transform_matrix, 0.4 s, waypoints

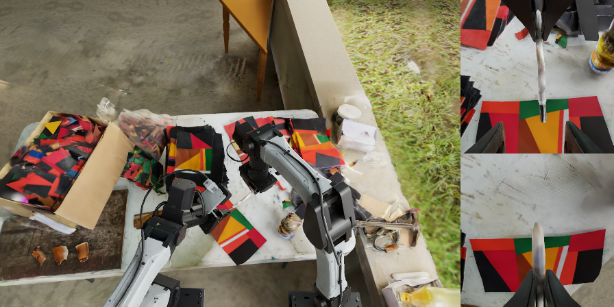R 305 -23 141, -8 1 -100, -78 -62 5, 8. L 233 77 169, 49 -62 -61, -78 -63 2, 43. Camera -122 45 970, 56 1 -83, 2 -100 0
right matrix: 0.616 -0.784 -0.077 0.305 -0.785 -0.619 0.014 -0.023 -0.059 0.051 -0.997 0.141; gripper: 0.008
left matrix: 0.400 -0.777 0.487 0.233 -0.465 -0.630 -0.623 0.077 0.790 0.023 -0.613 0.169; gripper: 0.043

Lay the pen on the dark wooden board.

right matrix: 0.617 -0.785 -0.056 0.304 -0.783 -0.620 0.050 -0.012 -0.074 0.013 -0.997 0.155; gripper: 0.002
left matrix: 0.377 -0.780 0.500 0.237 -0.467 -0.626 -0.624 0.074 0.800 0.002 -0.601 0.173; gripper: 0.042
